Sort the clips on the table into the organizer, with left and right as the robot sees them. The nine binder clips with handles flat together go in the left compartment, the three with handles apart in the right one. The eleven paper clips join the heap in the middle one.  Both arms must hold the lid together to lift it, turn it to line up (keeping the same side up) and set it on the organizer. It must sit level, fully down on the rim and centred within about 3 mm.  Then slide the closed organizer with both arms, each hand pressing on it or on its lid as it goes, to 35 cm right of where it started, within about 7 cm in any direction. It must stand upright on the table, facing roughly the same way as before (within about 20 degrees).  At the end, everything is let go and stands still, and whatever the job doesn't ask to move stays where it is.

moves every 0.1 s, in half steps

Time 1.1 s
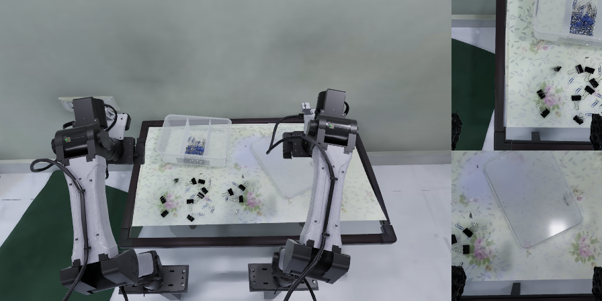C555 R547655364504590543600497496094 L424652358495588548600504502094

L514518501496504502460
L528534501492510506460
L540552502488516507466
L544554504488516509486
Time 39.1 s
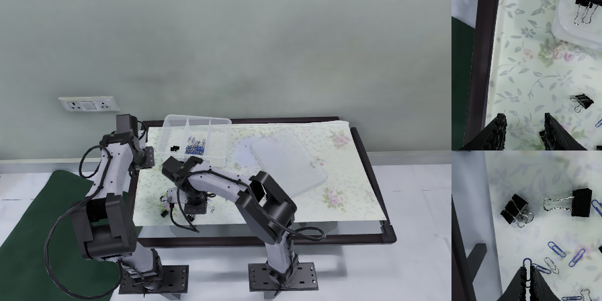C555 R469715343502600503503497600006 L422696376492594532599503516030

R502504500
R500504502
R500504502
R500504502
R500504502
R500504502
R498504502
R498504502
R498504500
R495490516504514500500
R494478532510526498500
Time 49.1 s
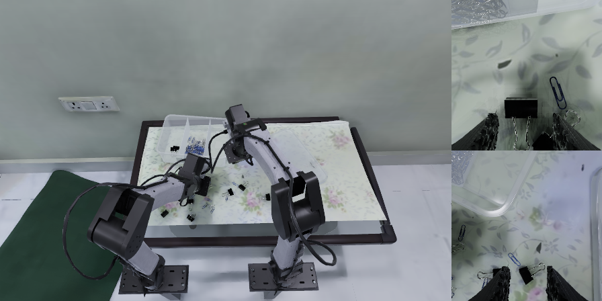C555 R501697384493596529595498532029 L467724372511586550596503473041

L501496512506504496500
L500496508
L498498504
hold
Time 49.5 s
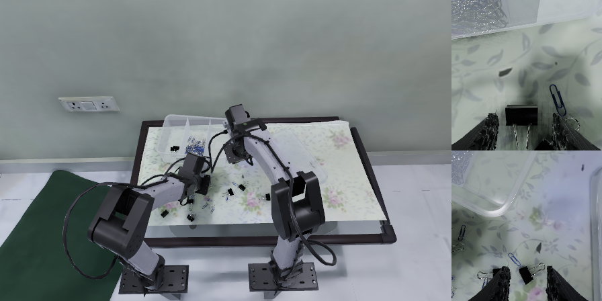C555 R501697384493596529595498532029 L468723374511585552596504473041

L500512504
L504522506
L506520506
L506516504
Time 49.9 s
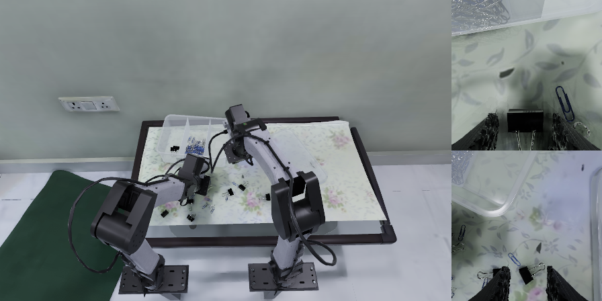C555 R501697384493596529595498532030 L467726374511585552596504473041

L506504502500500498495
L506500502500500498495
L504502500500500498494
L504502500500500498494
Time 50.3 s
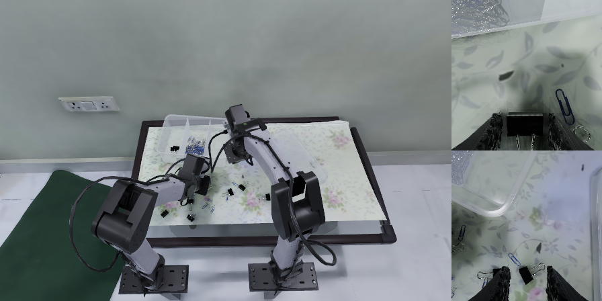C555 R501697384493596529595498532030 L467726375512584552596504473034

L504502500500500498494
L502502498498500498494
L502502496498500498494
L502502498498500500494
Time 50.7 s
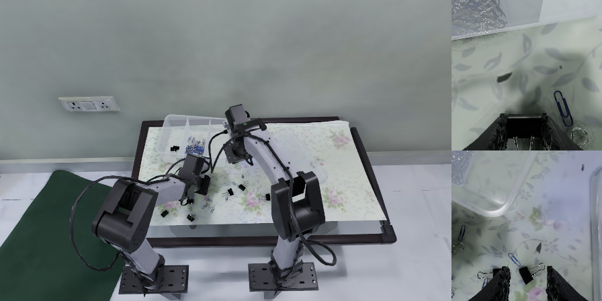C555 R501697384493596529595498532030 L468726375512584552596503472026

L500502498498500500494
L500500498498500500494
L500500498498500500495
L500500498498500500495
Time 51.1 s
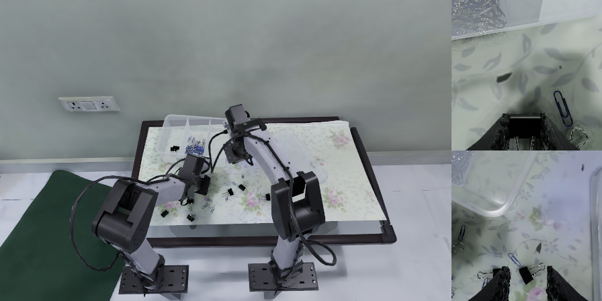C555 R501697384493596529595498532030 L468726375512584552596503472024

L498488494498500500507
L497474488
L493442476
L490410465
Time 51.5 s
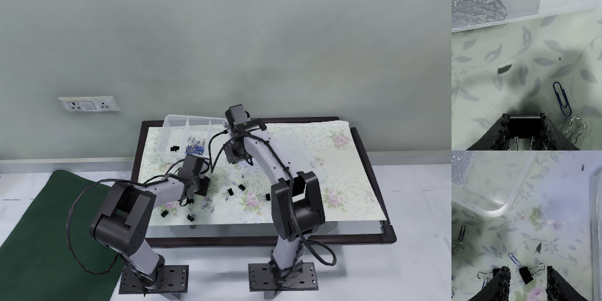C555 R501697384493596529595498532030 L467726373512585551596503472024

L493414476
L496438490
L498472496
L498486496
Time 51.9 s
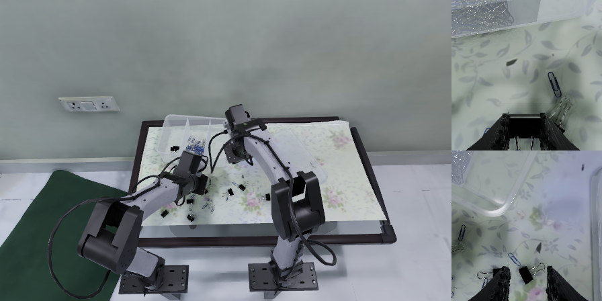C555 R501697384493596529595498532030 L466717370512585551596503472024

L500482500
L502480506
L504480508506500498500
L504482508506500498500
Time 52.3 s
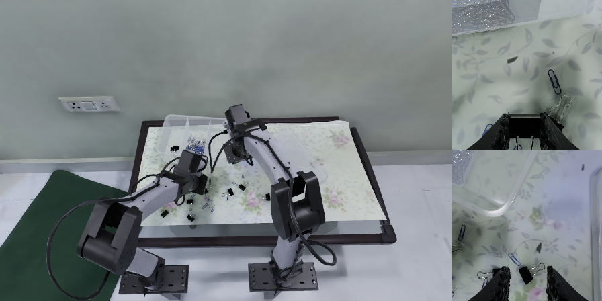C555 R501697384493596529595498532030 L466717370512586550596503472024

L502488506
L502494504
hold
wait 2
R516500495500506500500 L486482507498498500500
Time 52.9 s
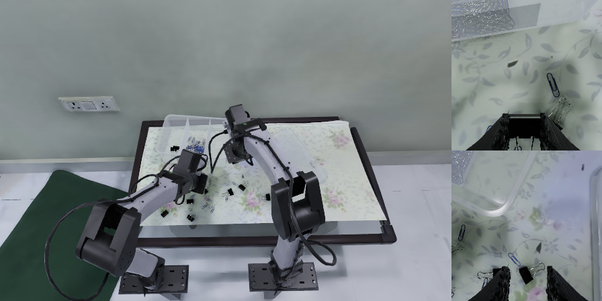C555 R501697384493596529595498532030 L466715370512585551596503473024

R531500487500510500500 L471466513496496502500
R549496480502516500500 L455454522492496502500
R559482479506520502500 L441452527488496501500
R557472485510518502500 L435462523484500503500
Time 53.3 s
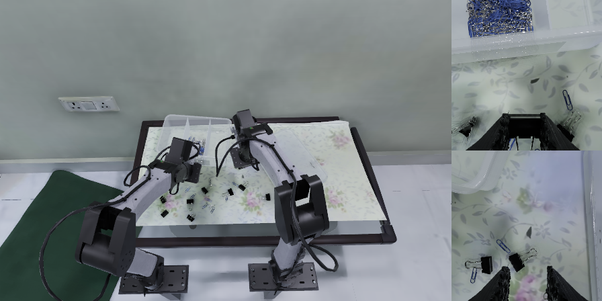C555 R508700380496597525596498526030 L460705377510584553598502478024

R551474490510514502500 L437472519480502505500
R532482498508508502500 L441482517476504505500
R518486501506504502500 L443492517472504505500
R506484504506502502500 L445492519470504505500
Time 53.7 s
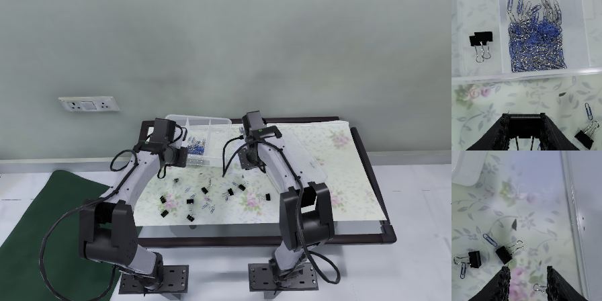C555 R513699379497596527598498521030 L450695384507586550598502482024

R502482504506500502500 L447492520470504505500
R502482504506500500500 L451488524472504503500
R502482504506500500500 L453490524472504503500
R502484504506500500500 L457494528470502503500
